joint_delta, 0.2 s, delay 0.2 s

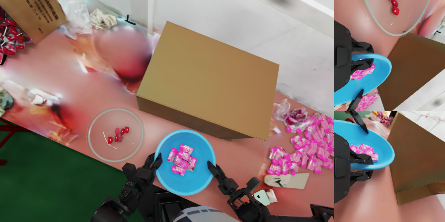R joints -2 -74 91 -139 -64 -45 -44, 216 -156 121, 71 28 -65, -18 -82 -55, 17. L joints 45 25 9 -142 62 43 5, 280 124 121, 62 -53 -57, -17 -80 57, 18. Camera 350 185 910, 20 -15 -97, -6 -99 14

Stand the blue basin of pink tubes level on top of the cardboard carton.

R418516454397457635417483 L552501665434645533542482
